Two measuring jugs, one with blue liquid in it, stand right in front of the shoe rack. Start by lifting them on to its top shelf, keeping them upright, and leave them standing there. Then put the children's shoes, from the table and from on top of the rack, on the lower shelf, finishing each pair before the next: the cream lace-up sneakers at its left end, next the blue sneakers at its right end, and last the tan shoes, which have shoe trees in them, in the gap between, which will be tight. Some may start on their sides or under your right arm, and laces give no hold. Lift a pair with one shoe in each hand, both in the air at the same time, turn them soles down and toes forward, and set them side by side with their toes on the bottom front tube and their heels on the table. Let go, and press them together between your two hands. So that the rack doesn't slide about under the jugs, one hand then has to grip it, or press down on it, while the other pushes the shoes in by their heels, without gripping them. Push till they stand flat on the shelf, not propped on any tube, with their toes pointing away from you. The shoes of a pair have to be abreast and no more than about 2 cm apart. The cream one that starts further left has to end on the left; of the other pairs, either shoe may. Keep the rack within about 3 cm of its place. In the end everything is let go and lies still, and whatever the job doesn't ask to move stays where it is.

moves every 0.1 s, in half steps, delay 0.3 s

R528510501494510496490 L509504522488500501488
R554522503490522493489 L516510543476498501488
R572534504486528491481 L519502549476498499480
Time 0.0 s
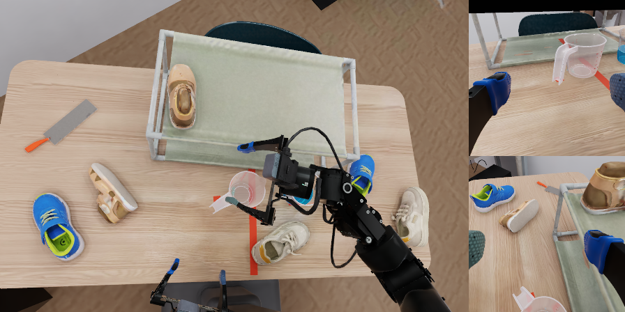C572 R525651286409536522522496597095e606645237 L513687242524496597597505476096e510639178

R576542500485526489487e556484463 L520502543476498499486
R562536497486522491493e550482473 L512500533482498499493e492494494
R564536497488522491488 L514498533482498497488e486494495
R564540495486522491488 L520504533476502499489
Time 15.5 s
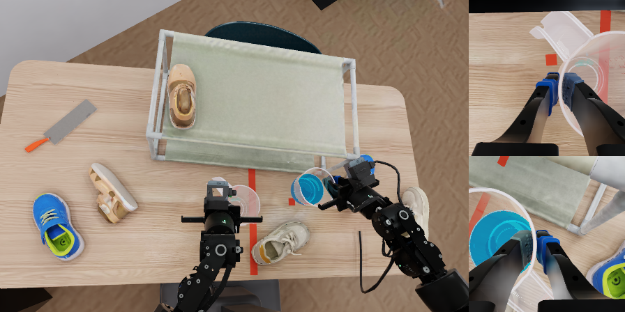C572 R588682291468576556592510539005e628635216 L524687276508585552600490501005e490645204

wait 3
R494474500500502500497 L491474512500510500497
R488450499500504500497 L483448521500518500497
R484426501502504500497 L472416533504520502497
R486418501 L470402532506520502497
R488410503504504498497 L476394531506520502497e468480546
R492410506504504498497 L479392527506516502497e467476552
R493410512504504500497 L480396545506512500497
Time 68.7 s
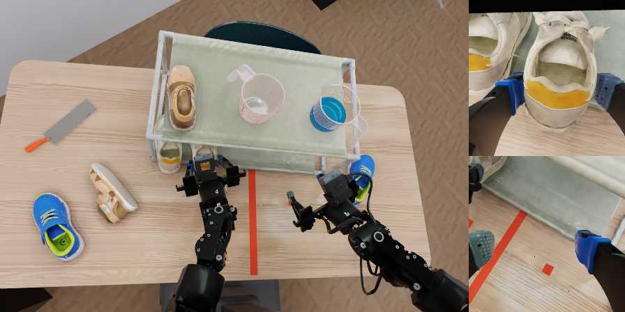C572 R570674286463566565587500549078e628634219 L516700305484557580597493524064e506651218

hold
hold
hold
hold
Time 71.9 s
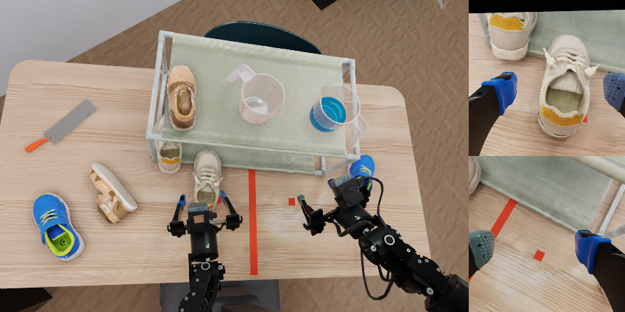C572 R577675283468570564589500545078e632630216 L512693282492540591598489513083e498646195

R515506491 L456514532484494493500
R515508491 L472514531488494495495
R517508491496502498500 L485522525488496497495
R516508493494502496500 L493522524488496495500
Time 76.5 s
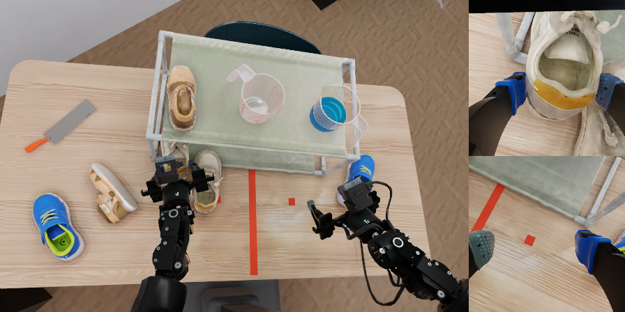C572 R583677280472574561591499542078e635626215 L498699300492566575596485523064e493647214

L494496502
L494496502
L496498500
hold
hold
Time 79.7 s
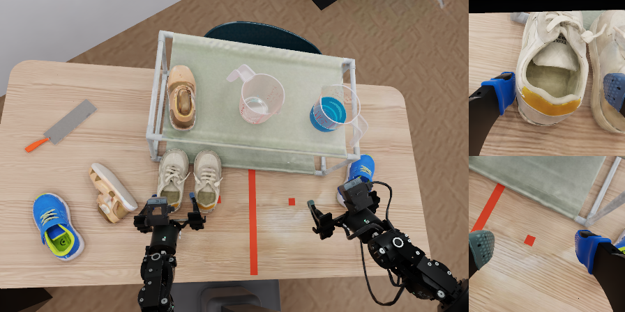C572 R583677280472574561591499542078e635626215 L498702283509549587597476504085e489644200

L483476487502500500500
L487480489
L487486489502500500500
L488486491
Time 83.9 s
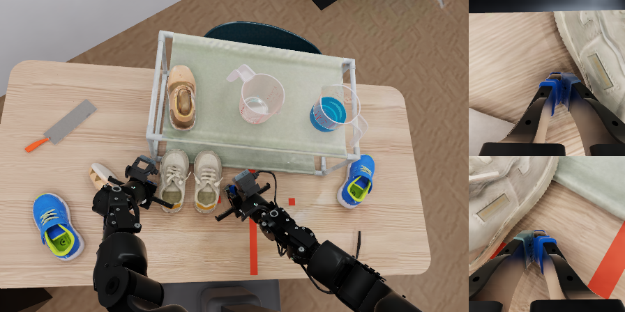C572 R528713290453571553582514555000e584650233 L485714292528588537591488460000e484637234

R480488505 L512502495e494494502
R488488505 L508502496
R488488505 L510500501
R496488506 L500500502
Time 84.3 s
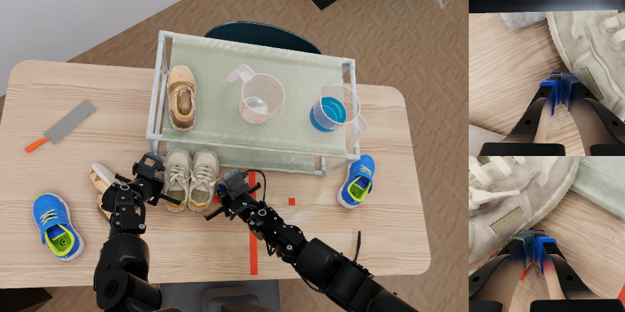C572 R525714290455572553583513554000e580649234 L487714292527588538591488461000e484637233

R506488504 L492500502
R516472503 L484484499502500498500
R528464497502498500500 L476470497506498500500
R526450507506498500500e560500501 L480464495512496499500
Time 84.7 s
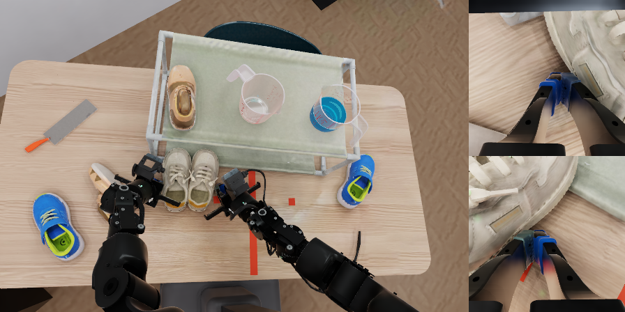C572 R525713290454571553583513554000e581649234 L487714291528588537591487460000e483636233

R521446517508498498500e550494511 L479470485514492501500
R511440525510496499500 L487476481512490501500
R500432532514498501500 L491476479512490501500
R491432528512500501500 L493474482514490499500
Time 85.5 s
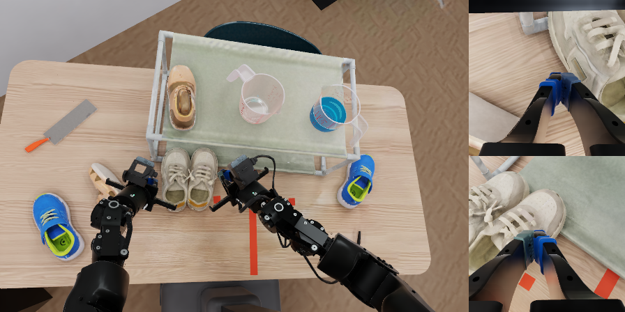C572 R524691295449564558580511559000e591649237 L485702290527580554593491465000e474632220

R478428509508498500500 L508488470512492501500
R478424507508496502500 L518492465510492501500
R481424509508496502500 L522494463508494500500
R485432521510498501500 L534496456510494501500
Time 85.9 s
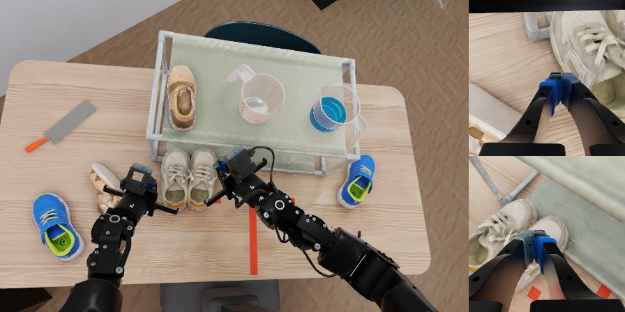C572 R519677297448561560579508561000e591647240 L485697288523572565596495472000e471629213

R488438533510500501500 L545502446510492501500
R495460528508500500500 L538508454
R500482542508502498500 L536510456502496500500
R503500552506502494500 L536504460506492502500
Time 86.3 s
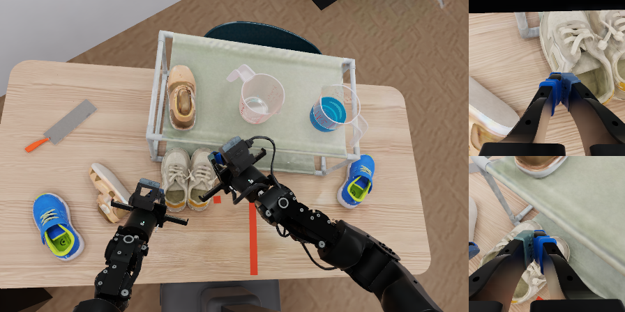C572 R515665300446557561577505563000e590645244 L492695281519566573597498477000e470627207

R505500554506504494500e488476531 L546506456506494498500
R502506536e493482522 L536506462504494498500
R503516520 L530506466502496498500
R503524510 L526502471502496498500
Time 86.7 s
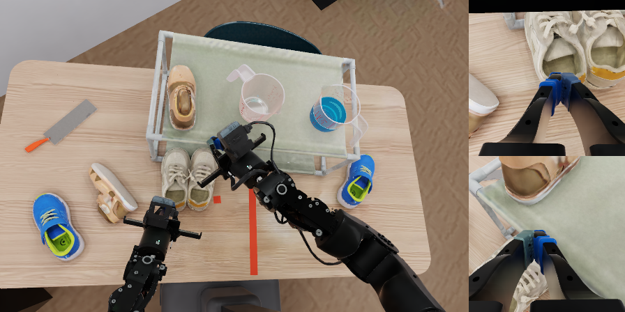C572 R515663307447555564577501563000e588642248 L496695276515563576598500481000e471627203

R504522506 L519504475502496500500
R502520502 L517504481
R502518502 L515502483502498500500
R502518502 L515500485
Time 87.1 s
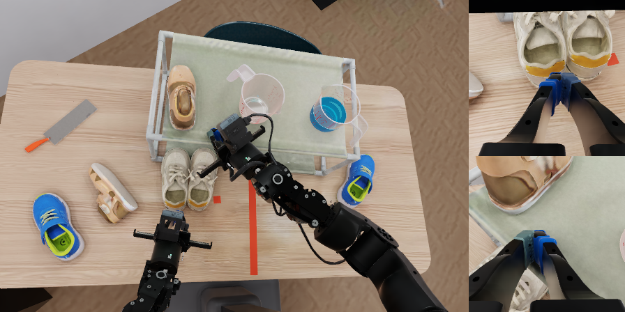C572 R515665311447554566578499563000e587641250 L501695270512560579599500485000e472628199

R504522500 L515502483502498500500
R506526500494502498500 L515502485
R508524498494502496500e504494506 L511502489
R508524494492502496500e506494506 L506502492
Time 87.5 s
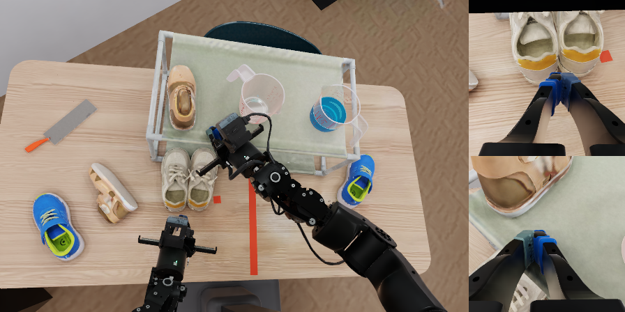C572 R514665312447552567578499563000e586641250 L503695268511559580599501486000e473629198

R508522494494500494500 L502502496
R510522495494500494500 L502502498
R512522495494500494500 L502502498
R512522495494500494500 L502502496
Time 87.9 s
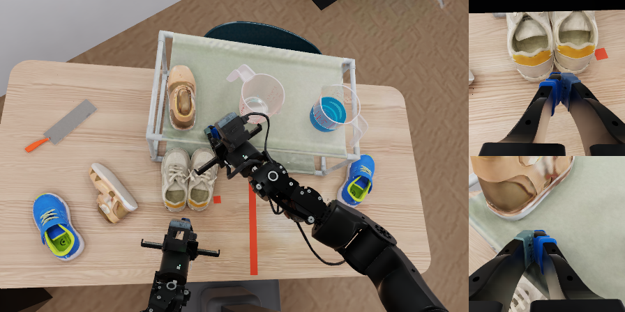C572 R514665313446551567578500563000e586640251 L504695267511559580599500487000e474629197

R510522495494502496500
R510522495494502496500
R510520495494502496500
R510520495494502496500
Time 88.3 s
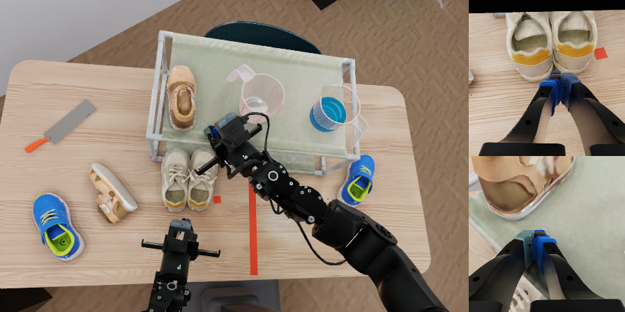C572 R514665313446551567578499563000e586640251 L505695267511559580599501486000e474630197

R508520494494500496500
R508520494494500496500
R510520497494502496500
R508520496494502496500
R508520496494502496500
R510520497494502496500
R508520494494502496500
R508520494494502496500 L490526497494490500500
R508522494494500496500 L482554495490480499500
R508524494494500496500 L476572495486476499500
R508524494494502496500 L480572501486478499500
R510524495494502496500 L484552505490482499500
R508524494494502494500 L495530524496490498500
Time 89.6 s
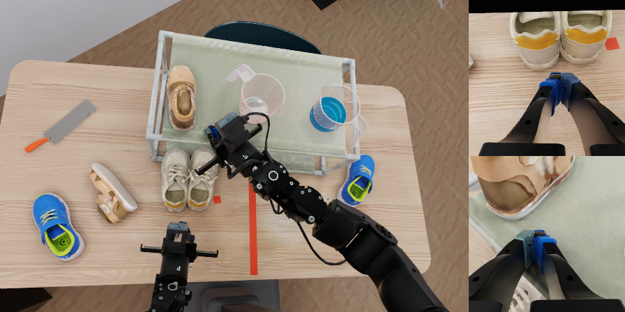C572 R514665313446551567578500563000e586640251 L502702265504562578600501494000e477632196

R508524494494502494500 L498516542
R508524492494502494500 L497504552
R508524492494500496500 L497496550
R508524492492500496500 L495488552
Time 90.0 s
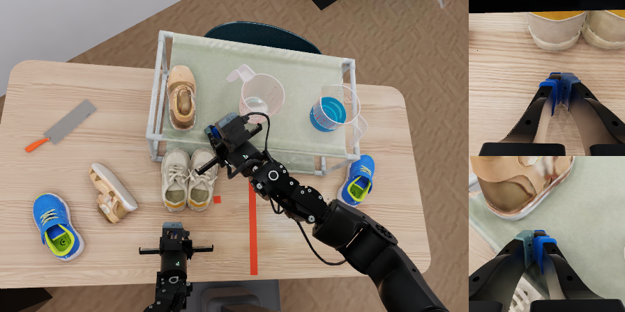C572 R514665313446550567578500563000e586640251 L499712266497567574600501504000e482638198

R508524494492502496500 L491486556502502500500
R508524494492502494500 L489482557502504500500
R508524494494502494500 L485480557504506500500
R508524492494502494500 L485478557504508500500
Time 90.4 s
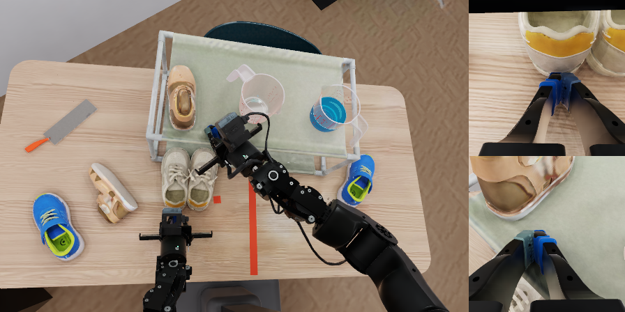C572 R514665313446550567578500563000e586640251 L499712274497568573600500504000e483640204

R508524492492502496500 L479480557504508502500
R508524492492500496500 L485486513504504502500
R508524492492500496500 L492496468
R508524492492502496500 L506510432
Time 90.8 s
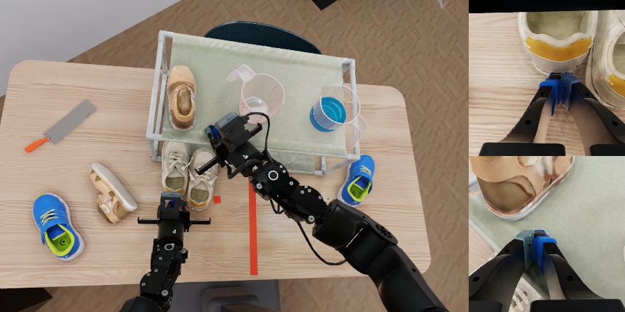C572 R514665313446550567578499563000e586640251 L498710282501569573600499499000e482640208

R508524492492502494500 L512522419
R508524492492502494500 L511516443
R508524492492502496500 L530514460496506500500
R508524492492500496500 L550508473500512500500
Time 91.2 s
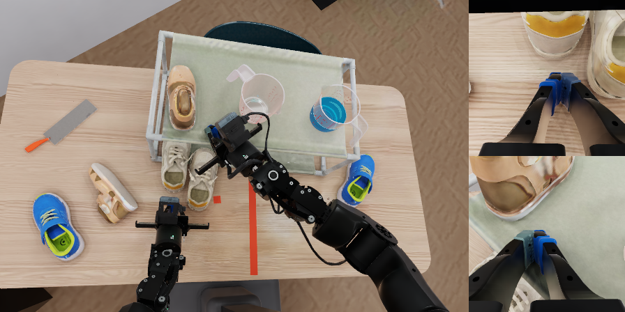C572 R514665313446550567578499563000e586640251 L498710277501566575600500498000e481639206

R508524492492500494500 L567502492500512498500e524516491
R508524492492502494500 L572504504498510498500e530522500
R508524492494502496500 L549498525
R508524492494502496500 L520494537
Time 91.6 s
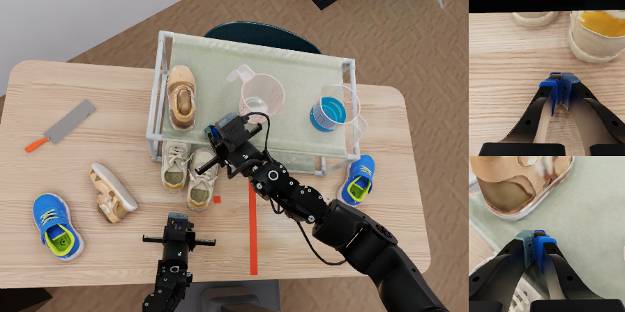C572 R514666313446550567578500563000e586640251 L504712269504567574600502493000e482639202

R508524492492500494500 L505486550504498498500
R508524492492500494500e504498502 L505486550
R508524492492502494500 L507484550504496500500
R508524492494502494500 L507482550506496500500
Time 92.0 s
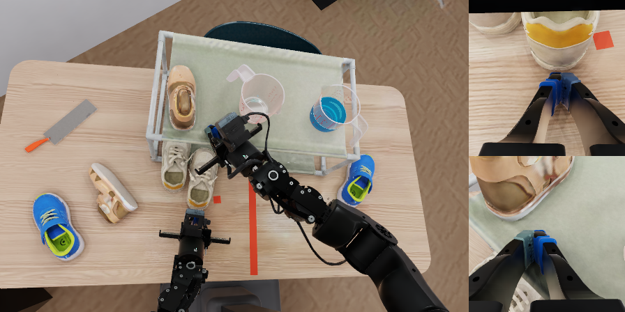C572 R514666313446550567578500563000e586640251 L512712273507568573600500490000e486642203

R508524492494500496500 L511482551506496498500
R508524492494500496500 L509484551504494498500
R508524492492500496500 L501476520506496500500
R508524492492502494500 L493470490508498500500
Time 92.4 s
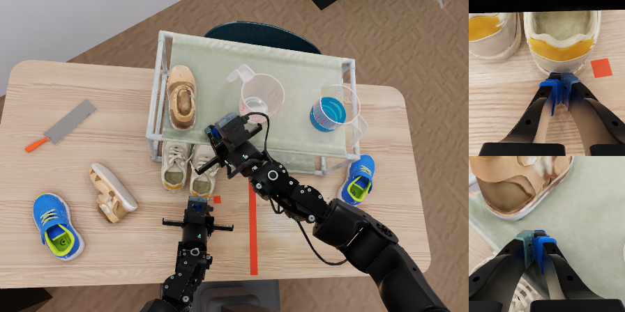C572 R514666313446550567578499563000e586639252 L513711280506568573600500492000e487644207

R508524492492502494500 L480464471510502499500
R508524492492500494500 L464468468508500500500
R508524492492500496500 L467476480
R508524492492502494500 L475478489504500500500
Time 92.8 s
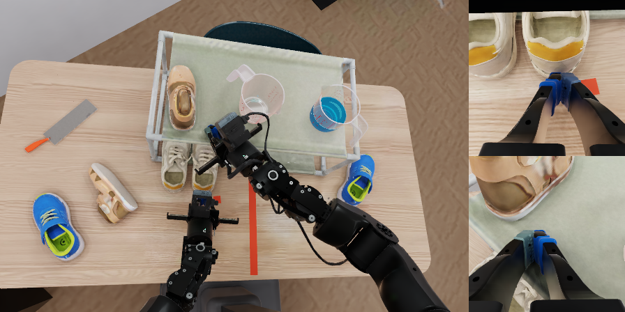C572 R514666313446550567578500563000e586639252 L515706282505564577600499494000e487644207

R508524492494502494500 L478478497506500500500
R508524492494500494500 L476478499506500500500
R508524492492500496500 L480482499504500500500
R508524492492502496500 L482484499504500500500
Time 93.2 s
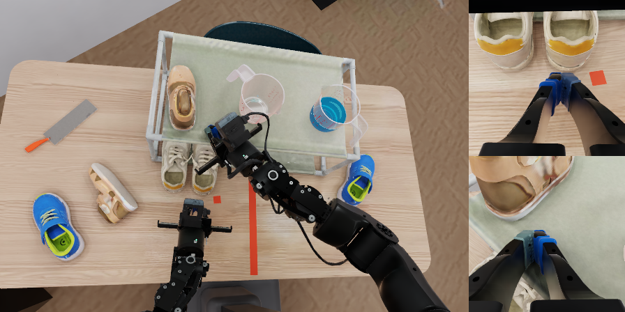C572 R514666313446550567578499563000e586639252 L510700278505560580600500494000e482640202

R508524492492502496500 L484486499504500500500
R508524492492502494500 L486486499504498500500
R508524492492500494500 L486486499504498500500
R508524492492500496500 L488486501
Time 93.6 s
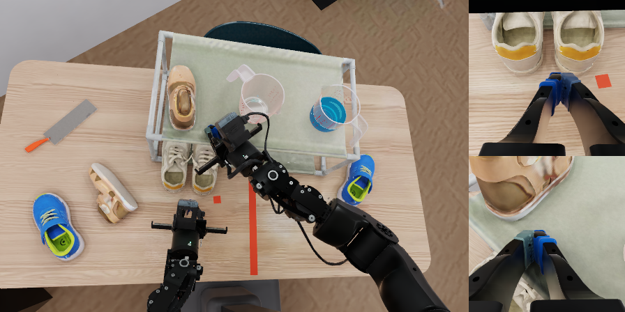C572 R514666313446550567578499563000e586639252 L508698278505558581600500493000e480638201

R508524492492502496500 L488492501
R508524492492502494500 L492496502
R508524492494500494500 L494498502
R508524492492500496500 L496498502
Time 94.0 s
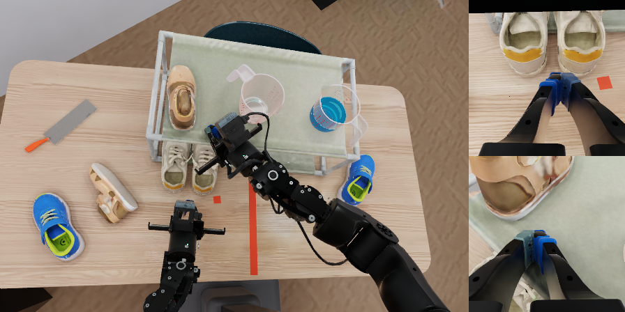C572 R514666313446550567578499563000e586639252 L506696278505556582600500494000e479637200

R508524492492502494500 L496498502
R508524492492502494500 L496498502
R508524492492500494500 L496498502
R506524492492500496500
R508524492492502494500
R508524492492502494500
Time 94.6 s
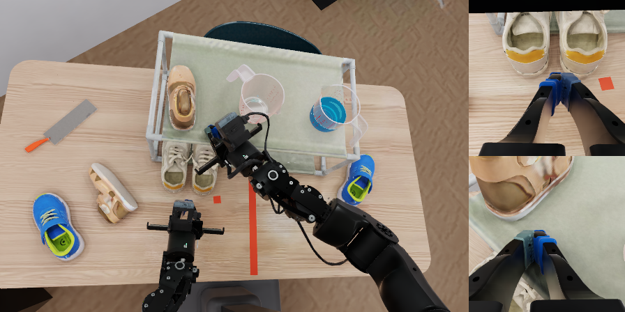C572 R514666313446550567578500563000e586639252 L506695278505556582600500494000e479636200

R508524492492500494500
R508524492492500494500
R508524492492502494500
R508524492492502494500 L486524499494498500500
R508524492492500496500 L470550498488496501500
R508524492492500496500 L458566502484492503500
R508524492494502494500 L466566508484494501500
R508524492494502494500 L473554511488494499500
R508524492494500494500 L487534527494496500500
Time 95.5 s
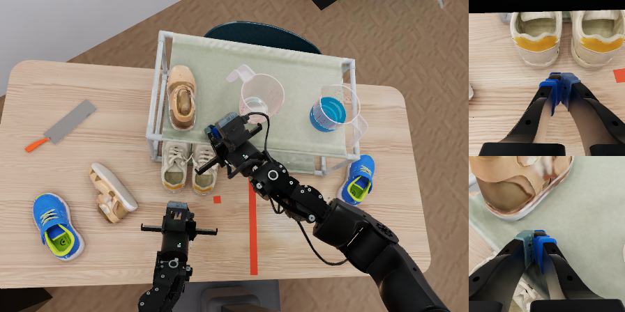C572 R514666313446550567578500563000e586639252 L501701277503561579600501496000e479637201

R508524492492500496500 L502520542
R508524492492502496500 L507504550
R508524492492502496500 L507496548
R508524492492502494500 L506484546502506500500
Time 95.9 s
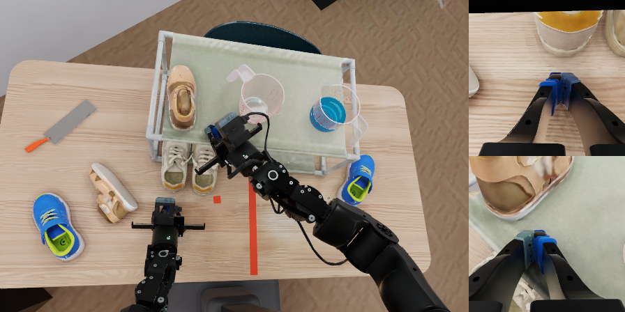C572 R514666313446550567578499563000e586639252 L495711279500567574600501499000e482640206

R508524492492502494500 L502478544500508500500
R508524492492500496500 L495472548502510500500
R507524490492500496500 L489474548504508502500
R508524492492502496500 L491480550504506502500
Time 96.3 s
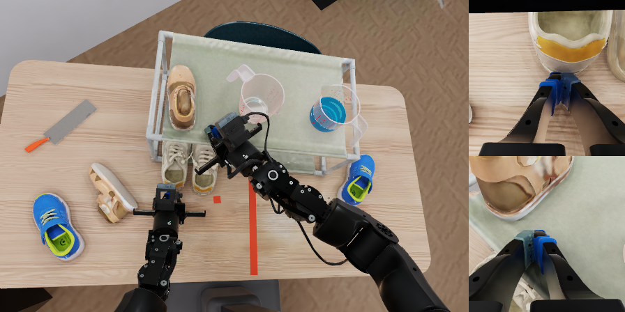C572 R514666313446550567578499563000e586639252 L496711286501568573600500498000e484642211

R508524492492502494500 L493488548502506502500
R508524492492502494500 L502498504
R508524492492500496500 L508504460
R509524490492500496500 L511512452
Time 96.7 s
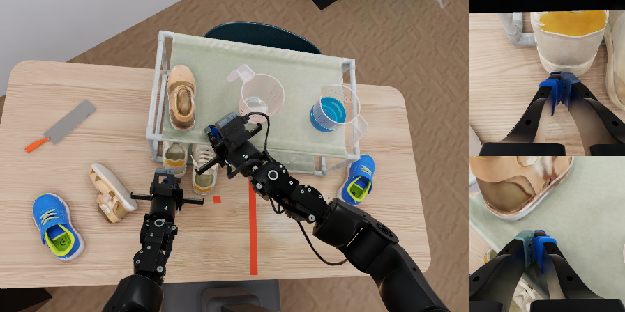C572 R514666313446550567578499563000e586639252 L493707295505567574600501493000e482641215

R508524492492502494500 L511524443
R508524492492502494500 L523524441
R508524492492500496500 L527522449
R509524490492500496500 L544520458496500498500
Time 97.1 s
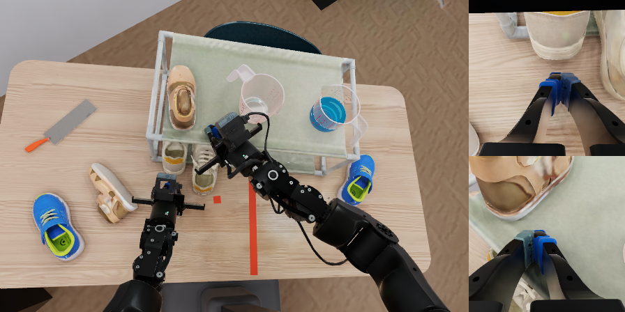C572 R514666313446550567578499563000e586639252 L495708290505566575600501493000e482641212

R508524492492502494500 L563512473498498498500e531520478
R508524492492502494500 L577510476e535522480
R508524492492500494500 L577508490498498496500
R507524490492500496500 L574504506
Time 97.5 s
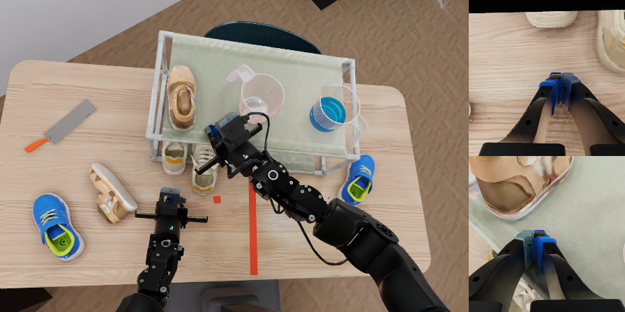C572 R514666313446550567578499563000e586639252 L501710282504566575600502493000e484642208

R508524492492502494500 L559498525
R508524492492502494500 L536494538
R508524492492500496500 L514482547502498498500
R507524490492500496500 L510476545502494500500
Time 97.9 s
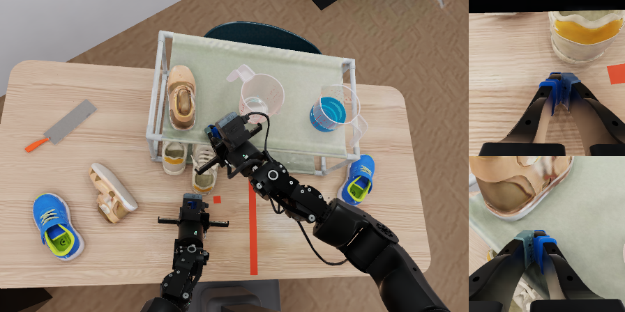C572 R514666313446550567578499563000e586639252 L514712282504568573600500495000e489645208

R508524492492502494500 L514470547506494498500
R508524492492502494500 L518472547506496498500
R508524492492500494500 L513480549
R507524490492500494500 L511484551506498500500
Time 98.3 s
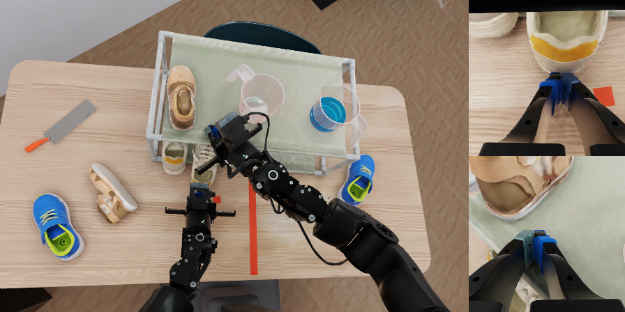C572 R514666313446550567578500563000e586639252 L514710287501569573600501497000e491646211

R508524492492502494500 L501480518506500500500
R508524492492502494500 L495476482506502498500
R507524490492500496500 L480466465508504500500
R507524490492500496500 L464472464506502502500
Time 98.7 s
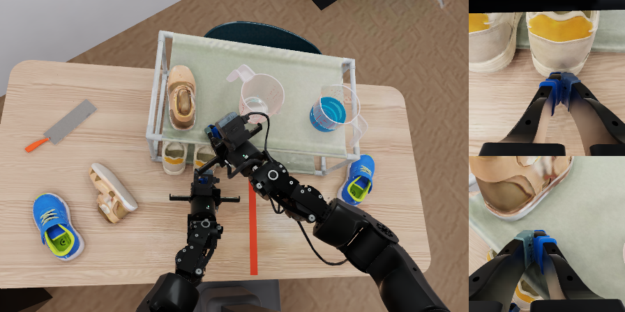C572 R514666313446550567578499563000e586639252 L516706295500566575600500500000e493647215

R508524492492502494500 L469478474506502502500
R508524492492500494500 L473480485506502502500
R508524492492500496500 L479482489504502500500
R508524492492500496500 L478480493506502500500
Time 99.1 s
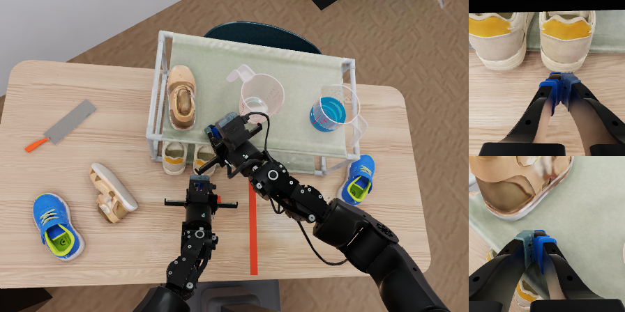C572 R514666313446550567578499563000e586639252 L513700291502562578600500498000e488645210

R508524492492502494500 L484484493
R508524492494502494500 L486490493502502500500
R508524492494500494500 L490490495
R507524490492500496500 L488490495504502500500
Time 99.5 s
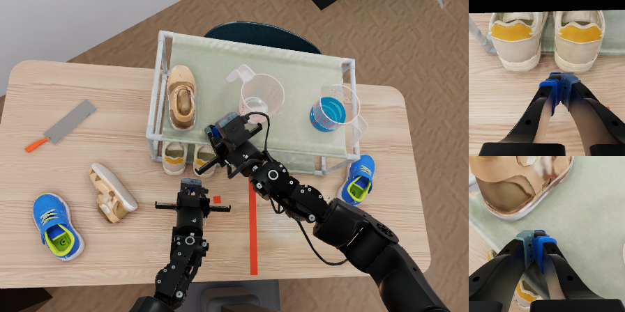C572 R514666313446550567578500563000e586639252 L508696289502559581600500497000e484642207

R508524492492502496500 L490490497
R508524492492502494500 L488492495
R508524492492502494500 L494494498
R507524490492500496500 Le504502492
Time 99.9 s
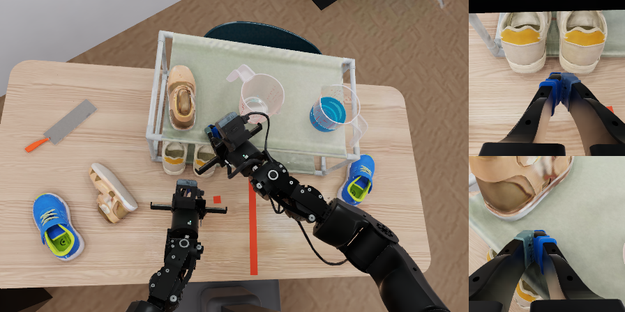C572 R514666313446550567578499563000e586639252 L506694289503557582600500496000e482640205

R507524490492500496500 Le506504494
R508524492492502494500
R508524492492502494500 L506504498
R509524490492500496500 L506502498
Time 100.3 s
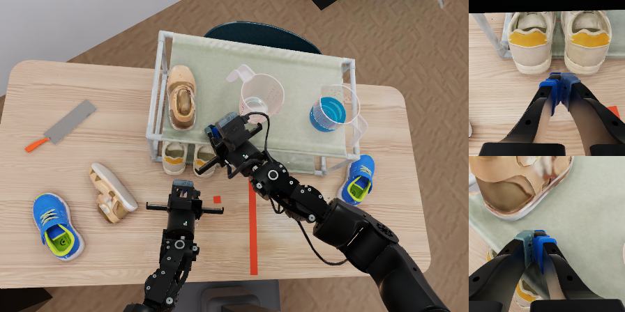C572 R514666313446550567578499563000e586639252 L504692289503557582600501496000e481639204

R507524490492500496500 L504502498
R508524492492502494500
R508524492492502494500
R507524490492500496500
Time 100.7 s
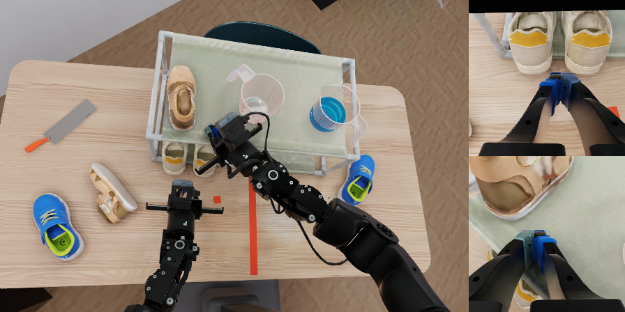C572 R514666313446550567578499563000e586639252 L504692288503557582600500496000e482640204

R507524490492500496500
R508524492492502494500
R508524492492502494500
R509524490492500496500 L486524501494498502500
R507524490492500496500 L472548503488496501500
R508524492492502494500 L458562506484494503500
R508524492492502494500 L459560512486494503500
R507524490492500496500 L469548514488496503500
R507524490492500496500 L486528529494496500500
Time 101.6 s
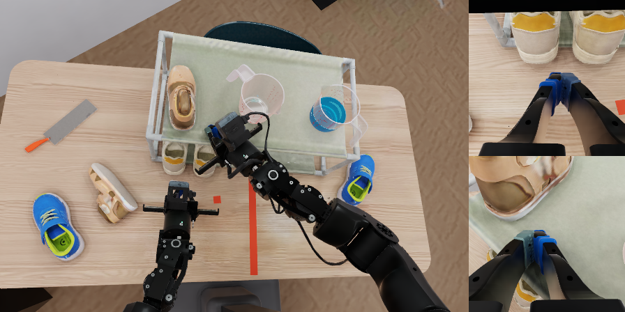C572 R514666313446550567578499563000e586639252 L501699287502561579600501497000e483641206

R508524492492502494500 L495512548
R508524492492502494500 L501500552
R508524492492500496500 L501492550
R507524490492500496500 L497484552502504500500
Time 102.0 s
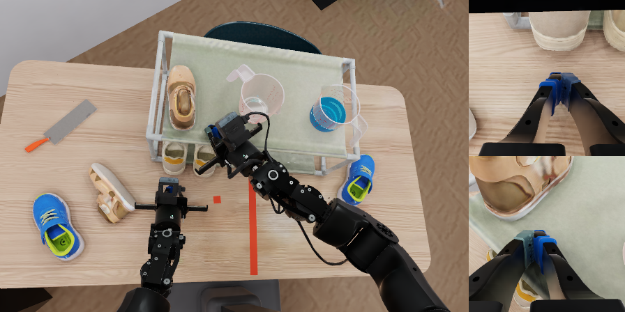C572 R514666313446550567578499563000e586639252 L496709291499568574600502499000e485643212

R508524492492502494500 L493480556502508500500
R508524492492500494500 L489482561502506502500
R507524490492500496500 L491486566504504502500
R508524492492502496500 L499488566
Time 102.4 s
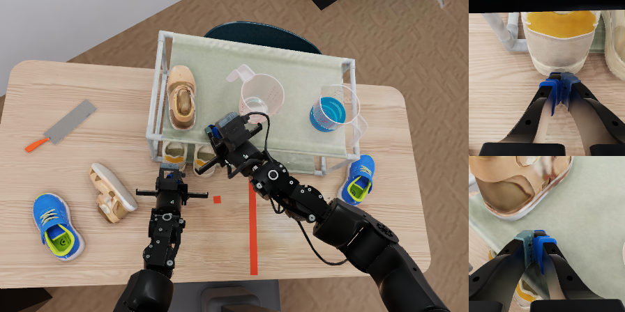C572 R514666313446550567578499563000e586639252 L496708298501568573600501497000e488644218

R508524492492502494500 L501488564
R508524492494500494500 L505486564502498500500
R507524490492500494500 L507484564502496500500
R508524492492502496500 L505486518
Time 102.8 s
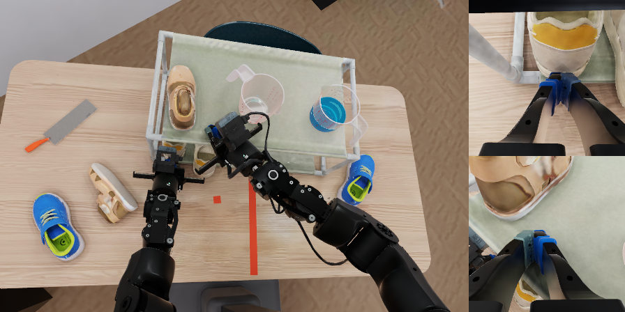C572 R514666313446550567578500563000e586639252 L494708307503569572600502495000e490643227

R508524492492502496500 L500492468
R509524490492500494500 L496504456
R508524492492500494500 L477518437
R508524492492500496500 L482512433
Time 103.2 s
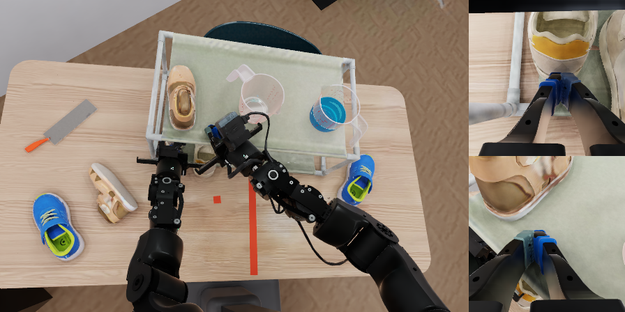C572 R514666313446550567578499563000e586639252 L497706314503567574600501495000e493643233

R508524492492502494500 L484514423
R507524490492502494500 L500518420502498500500e492506431
R507524490492500496500 L518514427504498500500e501508434
R507524490492500496500 L549510449506500496500
